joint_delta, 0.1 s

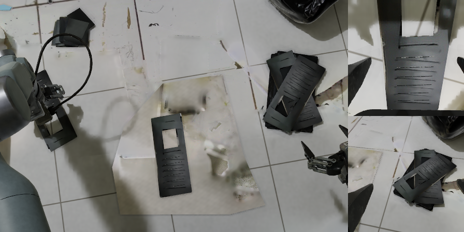R joints -122 49 42 114 32 -1 -6, 293 -330 219, 78 22 -58, 28 -96 1, 101. L joints -12 -70 144 -46 -2 -30 3, 487 378 25, 0 0 -100, -37 93 0, 101. Camera 139 45 1331, 21 -2 -98, -11 -99 0

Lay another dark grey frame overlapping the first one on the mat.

L509499501504506501494501
